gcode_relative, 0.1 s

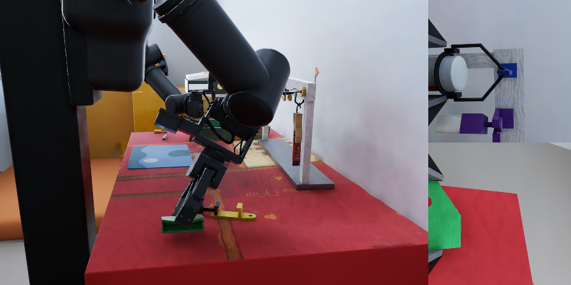R 102 -486 47, -51 -28 -81, -2 95 -32, 77. L 410 201 161, 99 -14 3, -14 -99 0, 57. Camera 73 -1070 334, 15 96 -24, 99 -15 0

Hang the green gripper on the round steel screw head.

T1 G91 G1 X-3.2 Y9.0 Z8.8 A-0.1 B2.1 C-1.8 S36.5
T2 G91 G1 X-8.6 Y0.7 Z1.1 A0.4 B-0.4 C-0.1 S56.5
